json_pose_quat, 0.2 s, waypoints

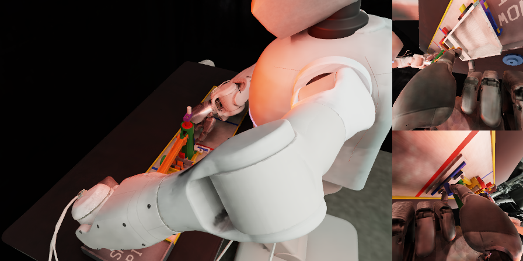R 367 18 42, 3 41 -91, -100 8 0, 12, tips -48 -83 193, -46 -102 194, -28 -77 96, -8 -81 90, 9 -89 81. L 396 383 151, -19 -38 -90, 98 -8 -18, 28, tips -52 75 195, -52 112 195, -29 79 95, -10 81 91, 9 87 82. Camera 94 682 765, 27 -68 -68, -93 -36 0
{"right": {"position": [0.367, 0.018, 0.042], "rotation": [0.156, -0.664, 0.717, 0.144], "gripper": 0.012, "thumb": [-0.048, -0.083, 0.193], "index": [-0.046, -0.102, 0.194], "middle": [-0.028, -0.077, 0.096], "ring": [-0.008, -0.081, 0.090], "little": [0.009, -0.089, 0.081]}, "left": {"position": [0.396, 0.383, 0.151], "rotation": [0.072, 0.707, 0.673, -0.207], "gripper": 0.028, "thumb": [-0.052, 0.075, 0.195], "index": [-0.052, 0.112, 0.195], "middle": [-0.029, 0.079, 0.095], "ring": [-0.010, 0.081, 0.091], "little": [0.009, 0.087, 0.082]}}

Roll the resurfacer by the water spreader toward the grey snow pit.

{"right": {"position": [0.366, 0.018, 0.042], "rotation": [0.155, -0.664, 0.717, 0.143], "gripper": 0.027, "thumb": [-0.048, -0.082, 0.193]}, "left": {"position": [0.396, 0.384, 0.151], "rotation": [0.073, 0.707, 0.672, -0.207], "index": [-0.052, 0.113, 0.195], "ring": [-0.010, 0.081, 0.092], "little": [0.009, 0.088, 0.082]}}
